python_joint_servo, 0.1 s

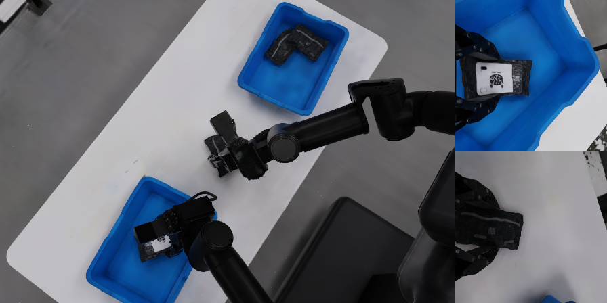R joints -43 -7 68 -62 -99 9 -67, 519 -32 13, 41 -14 -90, -38 -92 -3, 68. L joints -26 17 -30 -70 87 7 78, 514 274 16, 24 37 -90, 84 -54 0, 63. Camera 294 275 1298, 16 -23 -96, -83 -56 0
right.servo_j([-0.742, -0.130, 1.179, -1.082, -1.734, 0.149, -1.177])
right.gripper.move(0.068)
left.servo_j([-0.460, 0.296, -0.520, -1.228, 1.518, 0.128, 1.361])
left.gripper.move(0.063)

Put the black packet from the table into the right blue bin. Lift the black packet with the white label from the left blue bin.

right.servo_j([-0.742, -0.170, 1.173, -1.153, -1.751, 0.157, -1.210])
right.gripper.move(0.027)
left.servo_j([-0.449, 0.320, -0.522, -1.293, 1.527, 0.158, 1.395])
left.gripper.move(0.022)
